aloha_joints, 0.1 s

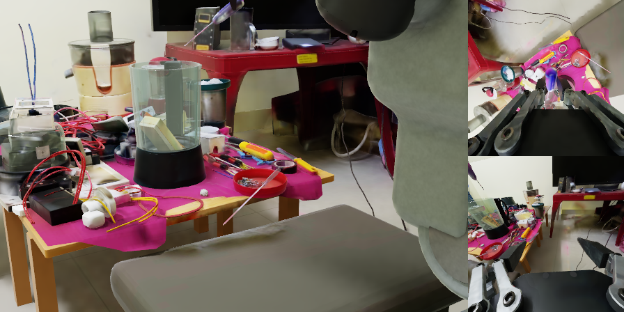R joints -101 61 72 134 41 -34 -23, 418 -338 208, 93 24 -30, 25 -97 0, 101. L joints -56 -68 68 -64 -29 13 84, 594 17 375, 17 -31 -94, -84 45 -30, 22. Camera -410 625 398, 82 -50 -29, -52 -85 0
[-0.976, -1.182, 1.192, -1.120, -0.513, 0.226, 1.472, 0.21, -1.764, 1.070, 1.250, 2.337, 0.721, -0.588, -0.399, 1.00]

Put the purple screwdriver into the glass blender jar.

[-0.963, -1.140, 1.202, -1.068, -0.573, 0.291, 1.491, 0.00, -1.764, 1.070, 1.250, 2.337, 0.721, -0.588, -0.399, 1.00]
